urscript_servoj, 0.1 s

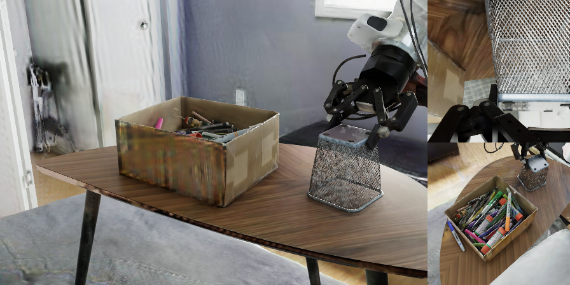R joints -3 -15 -17 -143 49 113 -122, 435 22 104, 14 72 -68, -98 21 3, 72. Camera 179 780 381, 53 -78 -35, -83 -56 0
servoj([-0.0599, -0.2555, -0.2890, -2.5005, 0.8476, 1.9711, -2.1290])
rq_move(46)

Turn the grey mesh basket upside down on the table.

servoj([-0.0572, -0.2428, -0.3118, -2.5223, 0.9117, 1.9665, -2.2030])
rq_move(160)
